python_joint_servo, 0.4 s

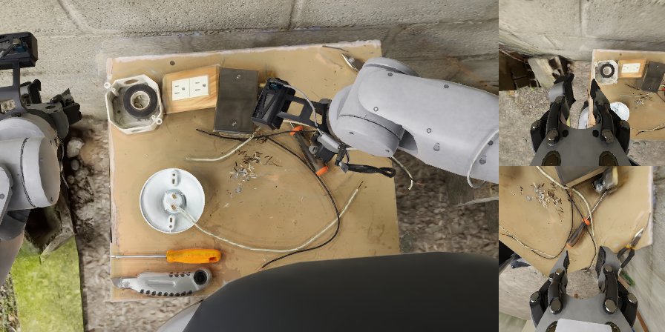R joints -13 -56 -9 -93 -21 1 62, 392 -84 100, 8 16 -98, 90 -43 1, 51. L joints 80 -50 -75 -116 55 31 -66, 440 307 186, 58 5 -82, 9 -100 0, 27. Camera 192 38 1065, 16 -1 -99, -4 -100 0
right.servo_j([-0.221, -0.982, -0.156, -1.618, -0.366, 0.017, 1.078])
right.gripper.move(0.051)
left.servo_j([1.401, -0.865, -1.312, -2.018, 0.953, 0.549, -1.157])
left.gripper.move(0.027)

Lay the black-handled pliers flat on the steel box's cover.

right.servo_j([-0.213, -0.913, -0.137, -1.527, -0.348, -0.074, 1.039])
right.gripper.move(0.052)
